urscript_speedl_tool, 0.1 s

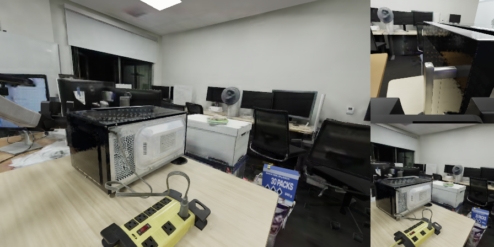R -442 245 767, 83 9 56, 56 -5 -83, 31. Camera 377, 1 22 97, 100 -6 0

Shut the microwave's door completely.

speedl(in_tool([-0.011, 0.024, 0.001, -0.01, -0.05, 0.04]), a=5)
rq_move(145)
